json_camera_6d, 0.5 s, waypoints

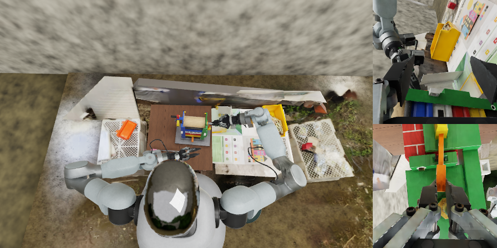R 156 0 1188, -86 15 48, -9 89 -45, 10. L 73 164 1121, 96 -18 20, -6 58 81, 63. Camera 1337, 0 -33 -94
{"right": {"position": [0.156, 0.000, 1.188], "rotation": [0.493, 0.433, 0.754, -0.095, 0.889, -0.448], "gripper": 0.010}, "left": {"position": [0.073, 0.164, 1.121], "rotation": [0.257, 0.796, -0.548, -0.061, 0.579, 0.813], "gripper": 0.063}}

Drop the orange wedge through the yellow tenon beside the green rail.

{"right": {"position": [0.156, 0.009, 1.191], "rotation": [0.501, 0.343, 0.794, -0.093, 0.934, -0.345], "gripper": 0.000}, "left": {"position": [0.073, 0.164, 1.121], "rotation": [0.258, 0.796, -0.548, -0.063, 0.580, 0.812], "gripper": 0.064}}
